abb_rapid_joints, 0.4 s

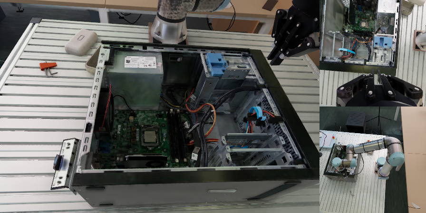R joints 99 -98 115 -106 -91 -85, 387 196 218, 0 0 -100, -100 -7 0, 14. Camera 735 -123 484, -59 11 -80, 5 99 10
MoveAbsJ [99.4,-98.2,114.8,-106.1,-90.8,-84.6], vmax, fine, tool0;
g_MoveTo 14.3;

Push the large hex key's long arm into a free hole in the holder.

MoveAbsJ [111.0,-98.6,115.3,-106.1,-90.8,-84.9], vmax, fine, tool0;
g_MoveTo 13.9;
